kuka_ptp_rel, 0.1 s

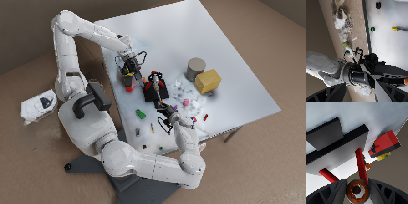R joints -7 -43 -30 -96 -82 -3 -27, 407 25 113, 10 90 -41, -80 32 51, 26. L joints -59 -45 86 -108 48 -37 54, 333 114 266, -10 -86 -50, 29 45 -84, 42. Camera -6 -449 1199, 30 41 -86, 81 -59 0

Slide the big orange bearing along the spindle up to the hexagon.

R: PTP_REL {A1 -0.09, A2 -0.30, A3 0.08, A4 0.22, A5 0.10, A6 0.01, A7 0.07}
R: GRIP(0.0)
L: GRIP(43.0)
